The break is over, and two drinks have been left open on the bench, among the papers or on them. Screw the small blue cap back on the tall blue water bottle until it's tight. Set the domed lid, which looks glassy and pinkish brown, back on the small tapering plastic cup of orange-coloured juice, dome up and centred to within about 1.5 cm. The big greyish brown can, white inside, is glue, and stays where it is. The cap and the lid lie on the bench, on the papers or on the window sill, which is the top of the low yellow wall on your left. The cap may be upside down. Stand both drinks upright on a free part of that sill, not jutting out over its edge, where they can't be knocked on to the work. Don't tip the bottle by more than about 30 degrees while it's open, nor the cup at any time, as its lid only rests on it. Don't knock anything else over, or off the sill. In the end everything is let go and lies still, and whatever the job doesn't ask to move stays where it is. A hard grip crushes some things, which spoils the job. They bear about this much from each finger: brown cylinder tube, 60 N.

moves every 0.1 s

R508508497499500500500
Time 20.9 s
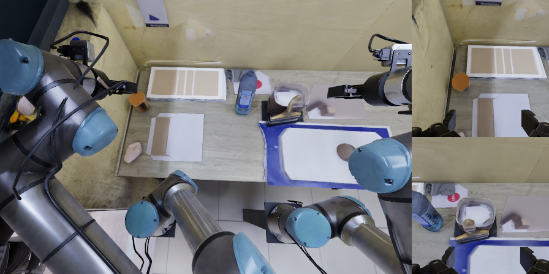C570 R599625328504589546600499495087 L430624333503588547600498497087

R516515494498500500500
R531530488496501501500
R543543483494501501500
R554556478492502501500
R562564475490502501500
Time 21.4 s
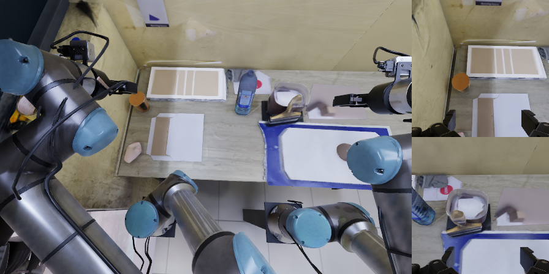C570 R609635324504591542600499494087 L430624333503588547600498497087

R566570473490502501500
R568574472489502502500
R567576472489502502500
R567578471489502502500
R565580472489502502500
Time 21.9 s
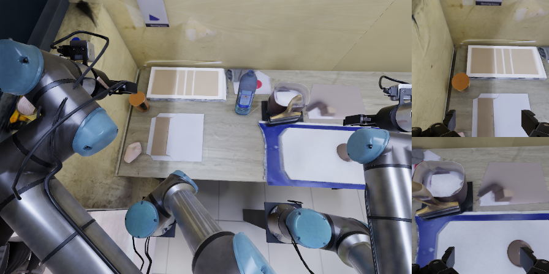C570 R629657316503595531600499492087 L430624333503588547600498497087

R564581472490502502500
R562583472490502502500
R560585472490502501500
R557587473489502501500
R555589474489502501500
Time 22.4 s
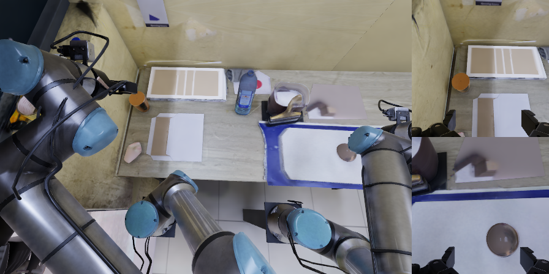C570 R647682308502598521599500490087 L430624333503588547600498497087

R549588475489502501500
R545588476490502502500
R537577480491501501500
R530566483493501501500
R520546488495501501500
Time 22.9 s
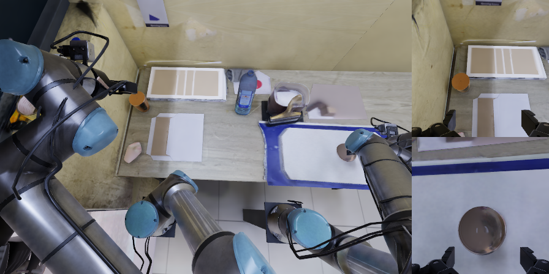C570 R660706302501599511599500488087 L430624333503588547600498497087

R512529492497501501500
R506516496
R503508498
R502504499
R501502499
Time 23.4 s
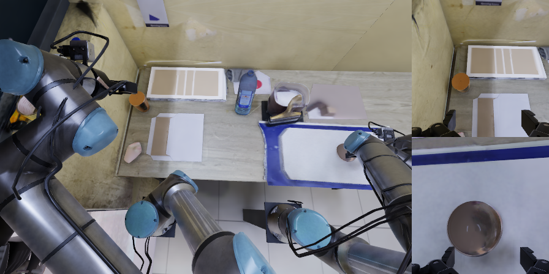C570 R662711301501600509599500487087 L430624333503588547600498497087

hold
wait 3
R492506500
R484513499
R482521501
R483526502
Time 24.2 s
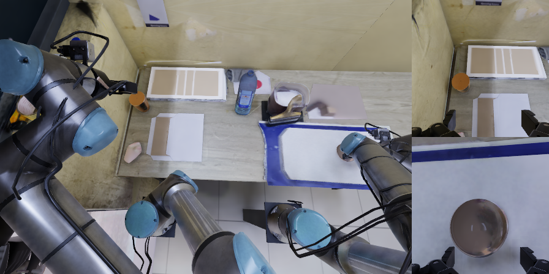C570 R660714301501600509599501487087 L430624333503588547600498497087

R489525506
R494524509
R497517508
R499511506
R499506503
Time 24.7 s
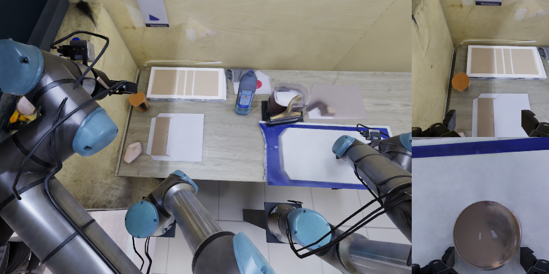C570 R658720303501600509599501487087 L430624333503588547600498497087

R500503502
hold
hold
hold
hold
hold
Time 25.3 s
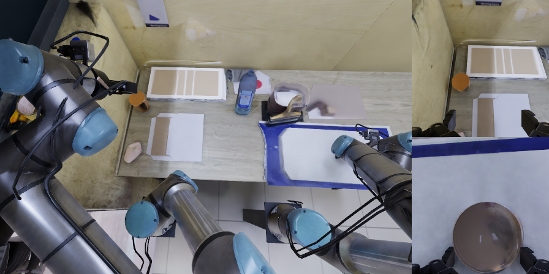C570 R658721303501600509599501487087 L430624333503588547600498497087

R500499499500499500460 L500500500500500500464
R500499499500499500460 L500500500500500500464
R500499500500500500460 L500500500500500500464
hold
R500499500500500500460 L500500500500500500480
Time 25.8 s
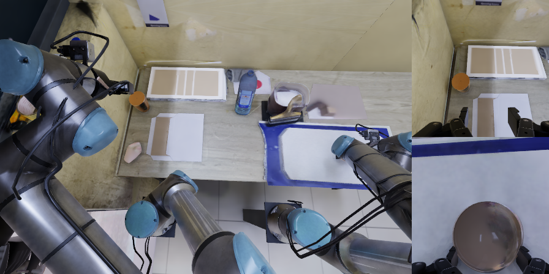C570 R658721303501600509599501488079 L430624333503588547600498497054

R500500500500500500460 L500500500500500500495
R500500500500500500460
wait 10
R499489500 L494496507498501500500
R497478499 L487492514497502501500
R486460499500497500490 L475485526494503501500
R476446499500494500490 L465479537491504502500
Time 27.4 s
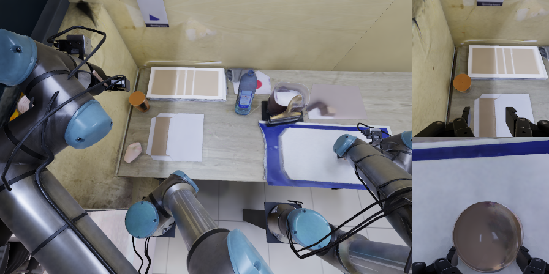C570 R657716303500600509599501488079 L428622336503589545600498496051

R454438500500488500490 L454474550488506502500
R437435501500483500490 L445471559485507503500
R422436502500479499490 L438471567484508503500
R412437502500476499490 L434473571482508503500
R406442503500475500490 L431477575482509503500
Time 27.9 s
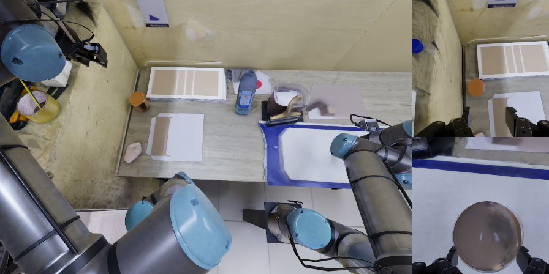C570 R638697304499600509600500506079 L411614354503595531599500489051

R402446504500474500490 L429482576481509503500
R399454508500474500490 L429490577481509504500
R396459511500474500490 L428496577481509504500
R394467516500475500490 L433505572482509503500
R393473519500475500490 L437512567484508503500
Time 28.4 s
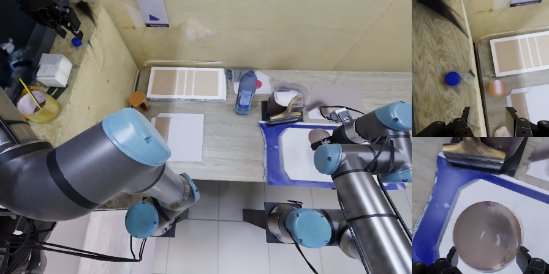C570 R608684308497600508595500532079 L390610376502599512598501480051

R392481523500476500490 L448516556486507502500
R391487526500476500490 L457518546489506502500
R391492528500477500490 L471514532492504501500
R390495530500477500490 L482510520495502501500
R390497531500478500490 L490506511497501501500
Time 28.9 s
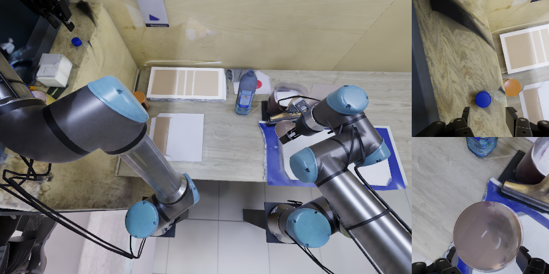C570 R575680316495600507584500554079 L379614389500600501597500475051

R390499532500478500490 L495504505
R390500533500478500490 L498502503
R391501533500479500490 L499501501
R392502534500479500490
R393503534500480500490
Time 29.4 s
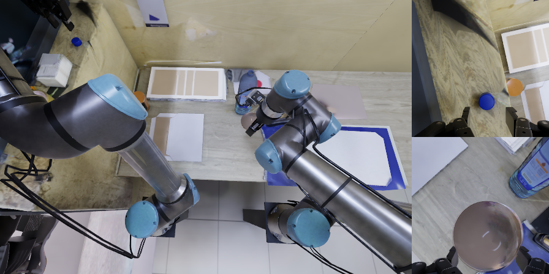C570 R543680327494600506570500572079 L378615390500600500597500475051

R394505535500480500490
R394506536500481500490
R395507536500481500490
R396508537500482500490
R398509538500483500490
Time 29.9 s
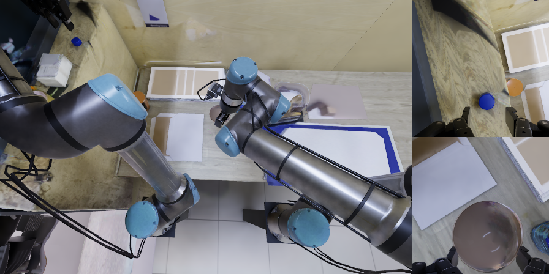C570 R512681338493600504554500584079 L378615390500600500597500475051

R399510538500483500490
R400511539500484500490
R401512539500484500490
R402512539500485500490
R403513539500485500490
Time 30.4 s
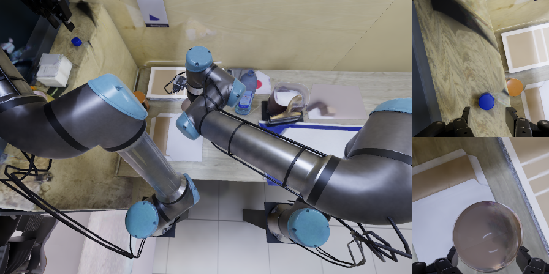C570 R482684350492600503540500592079 L378615390500600500597500475051

R403513539500485500490
R403513539500485500490
R403513539500485500490
R403513539500485500490
R406513538500485500490
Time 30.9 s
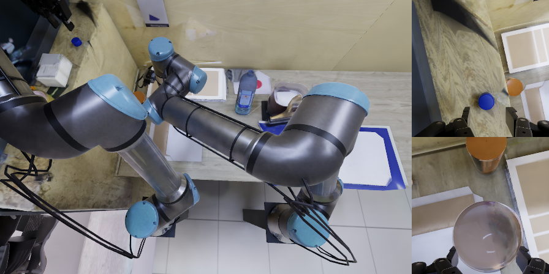C570 R453688362492600502525500597079 L378615390500600500597500475051

R410513536500486500490
R423511531500488500490
R435509526500490500490
R456507517500493500490
R472504510500495500490
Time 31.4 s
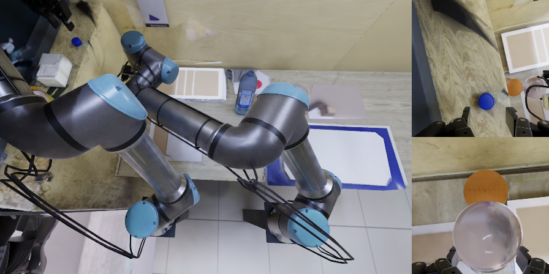C570 R431691372491600501514500599079 L378615390500600500597500475051

R485503505
R493502502
R497501500
hold
hold
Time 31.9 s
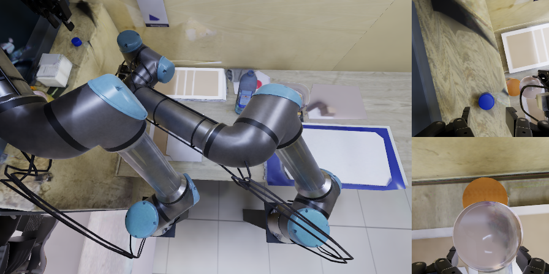C570 R428691372491600501512500599079 L378615390500600500597500475051

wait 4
R490503501 L501508501
R480506502 L501516502
R468509504 L501527502
R459512505 L502534502
R462516505 L502536501
R468520504 L502536501
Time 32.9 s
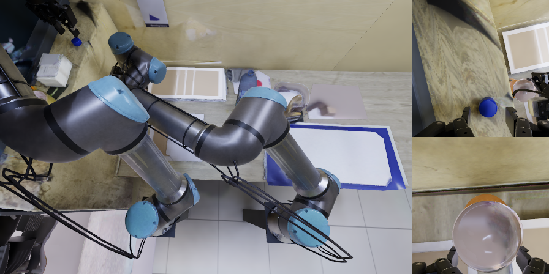C570 R419694373491600501511500599079 L378622391500600500597500475051

R478521503 L502531500
R487521502 L502525500
R493516501 L502517500
R496511501 L502510500
R498506501 L502506500
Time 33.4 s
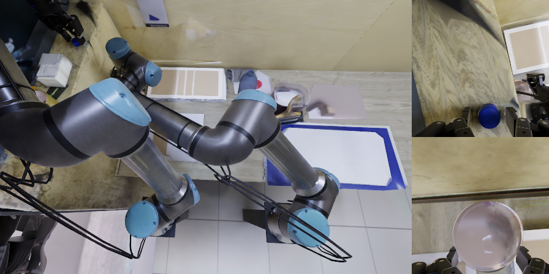C570 R415699374491600501511500599079 L378629391500600500597500475051

R499504501 L502503500
R500503501
hold
hold
hold
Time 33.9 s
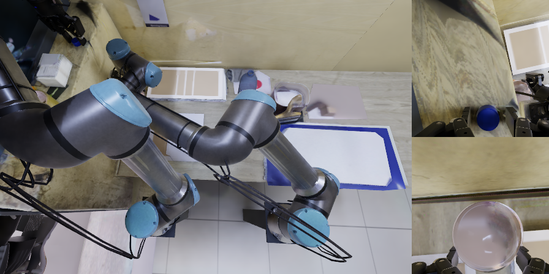C570 R415700374491600501512500599079 L378630391500600500597500475051

hold
hold
hold
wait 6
R500499499500500500514 L499501500500500500460
R500499499500500500509 L499501500500500500460
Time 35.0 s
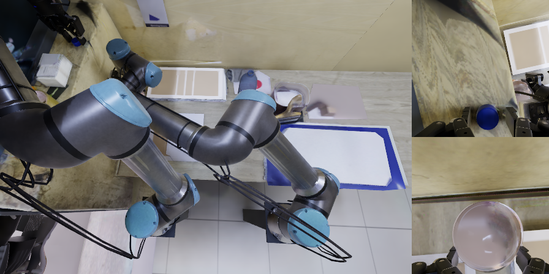C570 R415700374491600501512500599079 L378630391500600500597500475051

R500499500500500500509 L499501500500500500460
R500499500500500500509
R500499500500500500509 L500501500500500500464
L500501500500500499470
L500501500500500499470
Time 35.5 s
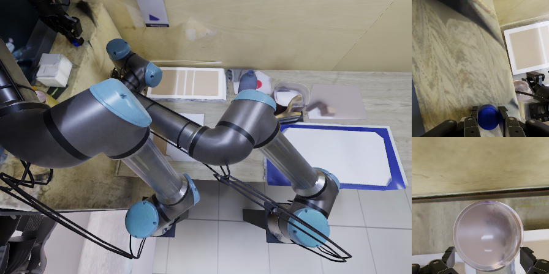C570 R415701374492600501512500599087 L378630391500600500597500475030

L500500500500500499470
hold
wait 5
R512498498
R524496497
R545490490500503500500
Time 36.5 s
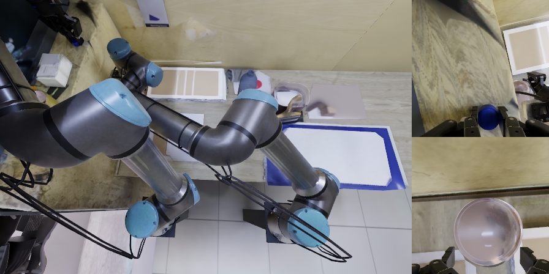C570 R417699374491600501512500599087 L378630391500600500597500474030

R562484485500505500500
R578477476500509500500 L503488500
R589472469500512500500 L505475499
R597468464500514500500 L527465497
R601466461499515500500 L548459495
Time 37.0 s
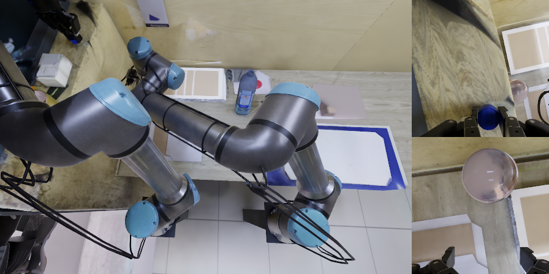C570 R440692366491600502521500598087 L380626390501600500597499475030

R603465459499516500500 L573467492
R603465459499516500500 L592475489499500500490
R603465458500517500500 L604483487
R603465458500517500500 L611492486
R604465459500517500500 L614495485
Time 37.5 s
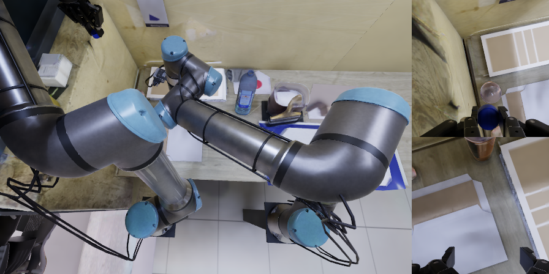C570 R470680354492600503537500593087 L406619388501600499597499475030

R604465460500517499500 L615497485499500499490
R604465461500517499500 L615500485
R605465463499517499500 L615502485
R605464465499517499500 L614505485499500499490
R606463467499517499500 L613507485
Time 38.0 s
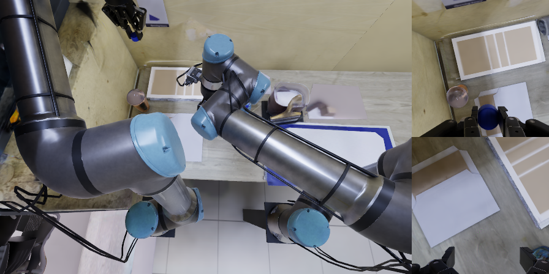C570 R501669343493600504553500585087 L440620384502600497597498475030

R606462470499517499500 L611510486
R606462473499518499500 L610512486
R607461476499518499500 L608515486499500499490
R607460478499518499500 L607517486
R607460481499518499500 L605520486
